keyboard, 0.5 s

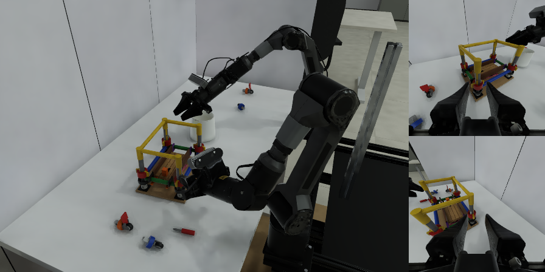R -79 506 915, -73 35 -59, -64 -3 77, 36. L -39 532 624, -63 34 70, 75 0 67, 35. Camera 643, 0 55 84, 100 0 0

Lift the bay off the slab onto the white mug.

R> a10 f12 s13 k1 q1 x1 L> x1
